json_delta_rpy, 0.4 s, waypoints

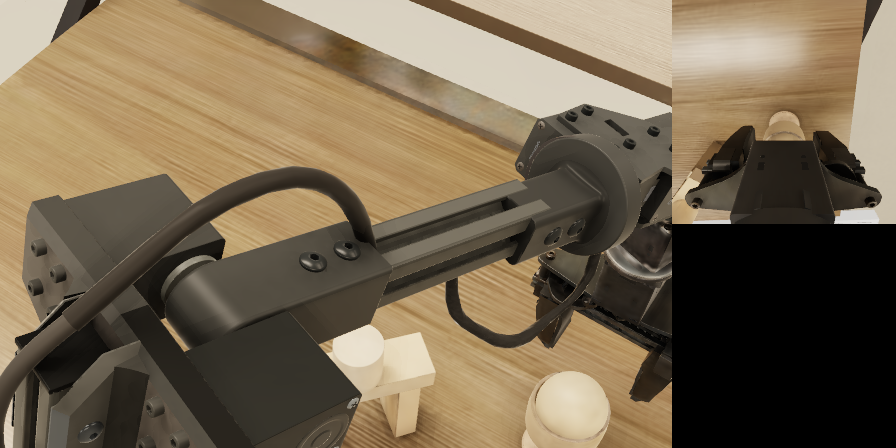R 334 -133 85, 0 0 -100, -8 -100 0, 50. Camera 3 -154 576, 53 32 -79, 53 -85 0

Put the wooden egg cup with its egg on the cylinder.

{"arm": {"position": {"x": -2.2, "y": -0.8, "z": -16.1}, "rotation": {"roll": 0.5, "pitch": 0.9, "yaw": -0.2}, "grip": 0.99}}
